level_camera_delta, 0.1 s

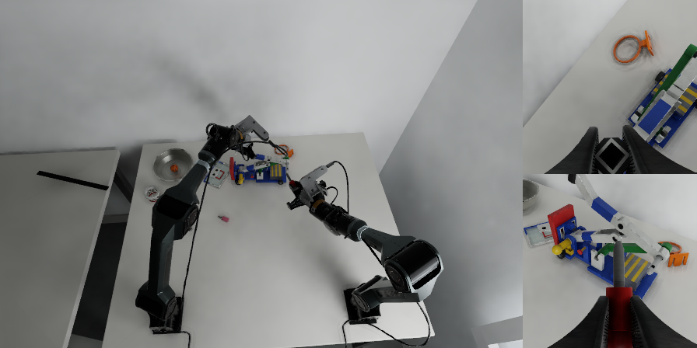R 110 859 539, -46 46 76, 83 -8 56, 18. L -56 823 696, 30 78 55, 68 23 -70, 20. Camera 1029, 0 82 57, 100 1 0

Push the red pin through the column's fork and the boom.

R500500500500500500482 L500497506500500500480
